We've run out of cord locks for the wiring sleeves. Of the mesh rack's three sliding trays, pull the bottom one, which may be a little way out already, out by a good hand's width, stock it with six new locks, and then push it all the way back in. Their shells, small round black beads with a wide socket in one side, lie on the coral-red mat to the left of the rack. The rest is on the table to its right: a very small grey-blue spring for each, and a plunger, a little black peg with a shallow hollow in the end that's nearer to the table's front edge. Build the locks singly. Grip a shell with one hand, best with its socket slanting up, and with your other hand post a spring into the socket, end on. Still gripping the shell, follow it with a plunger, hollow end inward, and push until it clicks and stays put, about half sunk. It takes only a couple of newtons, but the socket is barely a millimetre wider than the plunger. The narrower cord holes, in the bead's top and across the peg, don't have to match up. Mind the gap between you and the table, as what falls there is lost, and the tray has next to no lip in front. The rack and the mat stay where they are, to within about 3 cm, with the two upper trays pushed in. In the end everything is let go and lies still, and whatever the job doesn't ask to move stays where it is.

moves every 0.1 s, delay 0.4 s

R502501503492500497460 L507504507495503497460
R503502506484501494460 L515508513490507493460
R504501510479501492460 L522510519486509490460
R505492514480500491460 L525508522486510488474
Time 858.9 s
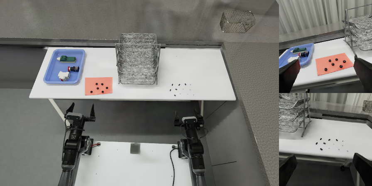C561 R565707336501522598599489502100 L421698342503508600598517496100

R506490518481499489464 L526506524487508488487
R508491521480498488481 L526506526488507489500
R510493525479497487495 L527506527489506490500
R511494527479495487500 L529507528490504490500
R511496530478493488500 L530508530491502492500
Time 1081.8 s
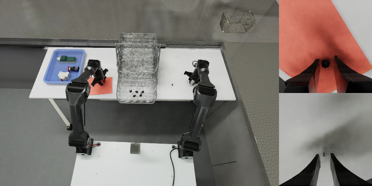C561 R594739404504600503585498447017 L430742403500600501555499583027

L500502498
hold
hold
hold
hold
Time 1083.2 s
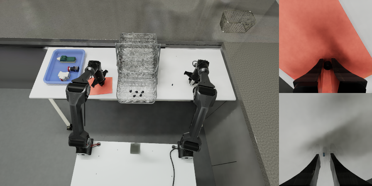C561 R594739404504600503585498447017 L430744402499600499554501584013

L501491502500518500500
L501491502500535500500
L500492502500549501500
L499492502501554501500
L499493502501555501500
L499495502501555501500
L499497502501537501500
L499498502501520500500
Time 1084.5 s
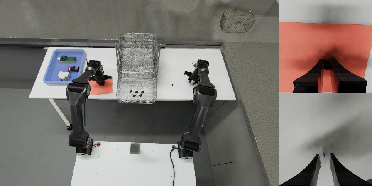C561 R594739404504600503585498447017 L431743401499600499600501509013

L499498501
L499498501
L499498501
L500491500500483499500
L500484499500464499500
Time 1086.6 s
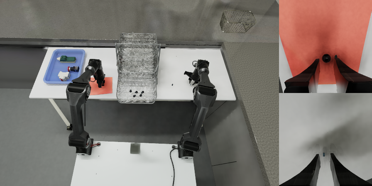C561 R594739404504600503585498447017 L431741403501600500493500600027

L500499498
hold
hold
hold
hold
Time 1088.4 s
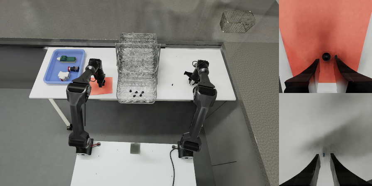C561 R594740404504600504585498447017 L432740403501600499490501600027

R497507500 L500505500
R497505500 L500504500
R497505500 L500504499
R497505500 L499504499
R497505500 L500503500
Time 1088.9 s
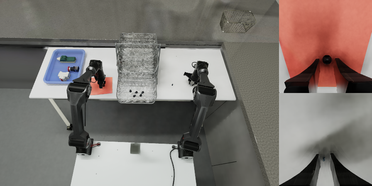C561 R594742404504600504585498448017 L432743403501600499490501599027

R497504500 L500501500
R498502500
hold
hold
hold
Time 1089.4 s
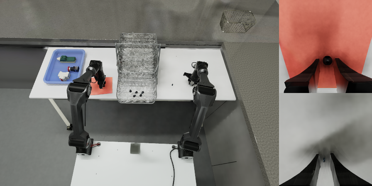C561 R594743404504600504585498448017 L432743403501600499490501599027

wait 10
R500500500500500500484 L500501500500500500481
R500500500500500500484 L500501500500500500481
L499501501500500500491
L499501501500500500494
L499501501500500500494
L500500501500500500495
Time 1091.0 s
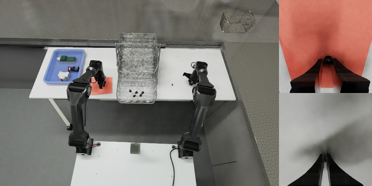C561 R594744404504600504586498448003 L432743403501600499490501599016

R493475496503496501499 L502476499503507497490
R484451492507491503499 L505451497506515495490
R486455493506492502499 L512446494512532491490
R490469498505495502499 L517450490517543489490
R495488498 L519462487521550490490
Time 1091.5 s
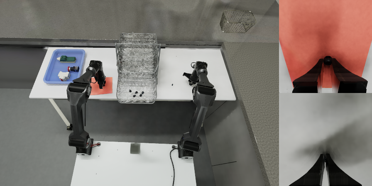C561 R593743404504600504586498449002 L432743402501600499490501600014

R496496498 L520468490526552492490
R497495499 L521468492531551496490
R498495499 L522468494534550499490
R498495499 L522467495537548503490
R499496500 L522467496539546506490
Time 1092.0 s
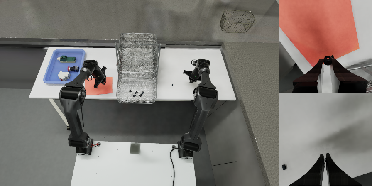C561 R590733403502600509590503456002 L438729397516598511538484591014

R477485490506488503499 L522466497541544512490
R454473480512476506499 L524466497542542515490
R439464476520467506499 L528466496543539520490
R431460478525464506499 L530466495543536524490
R431461478528464504499 L537467494544530525490
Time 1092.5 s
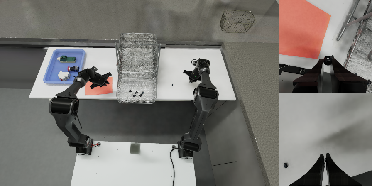C561 R589731402501600510590504457002 L446720389532589533585457531014

R431462479529465502499 L542467493545526524490
R434465481530468500499 L548470493541518512490
R438467483530471500499 L543473498535510503490
R460480493520482500499 L533476502526506495490
R457481496517484505499 L536475503520508483490
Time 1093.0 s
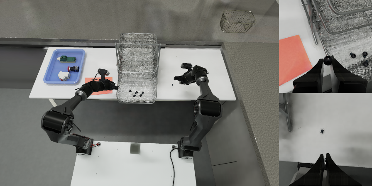C561 R564715389483593533599516505002 L459711381536573558591486461014

R472490502510491505499 L533476503514508481490
R460485499512488508499 L546475497512513473490
R445481499508485517499 L554476493505519467490
R431477498505483525499 L560475490499524461490
R425477500499483532499 L558475487490528461490
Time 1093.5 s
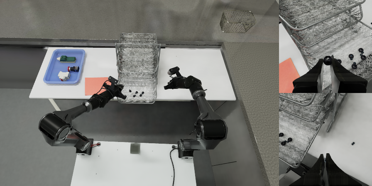C561 R542702380466579551589509545002 L472708376544554572584504446014

R424480502493483536499 L553474487484530462490
R428483503491484536499 L543473490485526470490
R431483503491485537499 L534473491487522476490
R453494499493490526499 L522476495492515483490
R474505495494495516499 L515477498496511486490
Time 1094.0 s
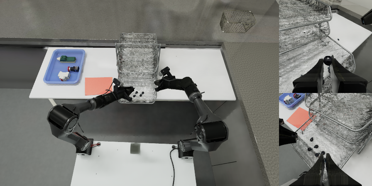C561 R518693376435561546570524567002 L490707371576536554564470429014

R488511493495498509499 L510478501499506489490
R493514493495499507499 L507478503501503490490
R494509496495499507499 L505478504502502491490
R494504500495500506499 L505478504503501491490
R494501502495500506499 L505478505503501491490
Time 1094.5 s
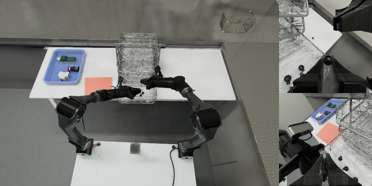C561 R500691375414540533549546574002 L500705367592528528540446426014

R493500502495500506499 L505478505503501491490
R493500501495499506499 L504481504503501492490
R493500501495499506499 L502487503502500494490
R494500500496499505499 L501493501501500497490
R496499500497499504499 L501497501
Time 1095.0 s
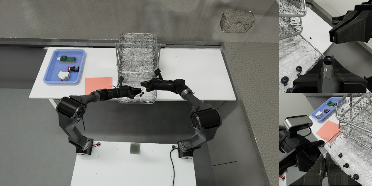C561 R501693374414540533549546574002 L501703367593525527537445425014

R497498499499499503499
R498499499
hold
hold
hold
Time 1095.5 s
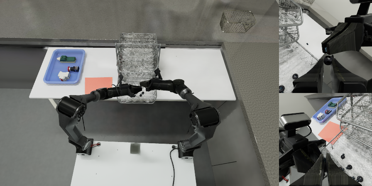C561 R499694374413537532547551572002 L501700368594520527534444425014

hold
hold
hold
hold
hold
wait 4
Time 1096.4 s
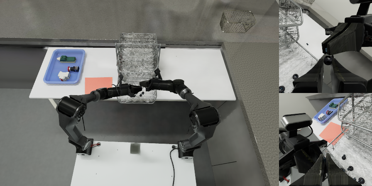C561 R499693374412536531546551572002 L501700368594520527534444425014

hold
R500502498
R500503495
R501504495
R501504495
R501502497
R500499498
R500499498
R500499498
R500499498
R500499498
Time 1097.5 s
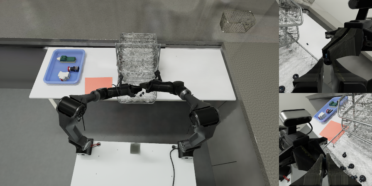C561 R499695373412536531546552572002 L501700368594520527534444425014

R500499498
R500499499
hold
hold
hold
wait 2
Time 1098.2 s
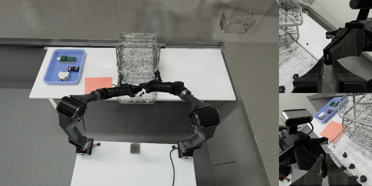C561 R499695372412536531546552572002 L501700368594520527534444425014

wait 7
R501500500500500500515
R500500500500500500515
R500500500500500500509
hold
hold
hold
R500496502
R500493505
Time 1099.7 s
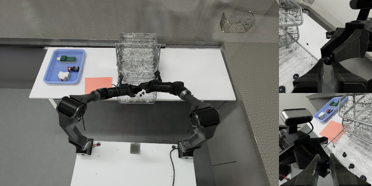C561 R499695372412536531546551572016 L501700368594520527534444425014

R499486509
R499481512
R524493513502506487500
R550507513503512474500
R569517514506518466500
R577520517507521464500
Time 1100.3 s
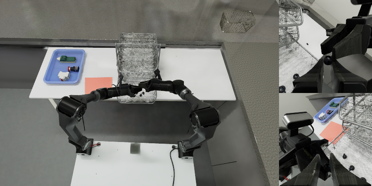C561 R498693374412536531546551572016 L501700368594520527534444425014

R581526523502525466500
R585533528495529469500
R580540536483534478500
R574541545475538485500
R564545549470542491500
